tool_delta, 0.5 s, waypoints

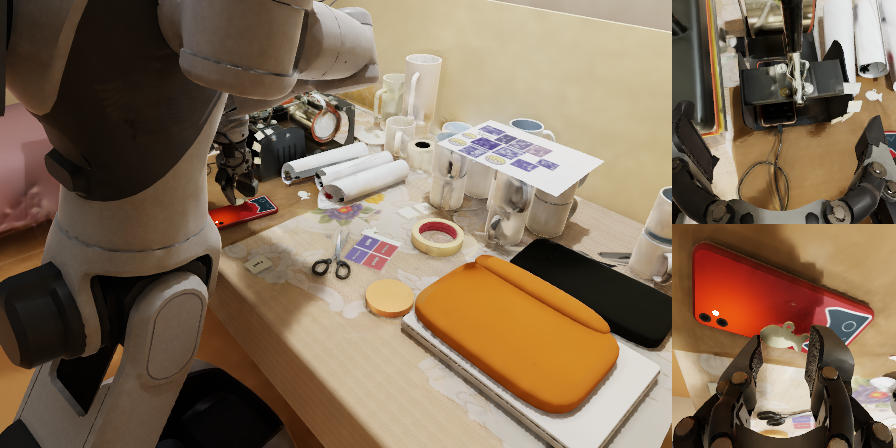R -214 570 941, 1 100 0, 59 0 80, 37. L -269 387 1170, 72 55 41, 51 -3 -86, 120. Camera 617, 0 56 83, 100 -1 0

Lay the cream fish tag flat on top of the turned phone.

R500500514500500500490 L500500500500500500501
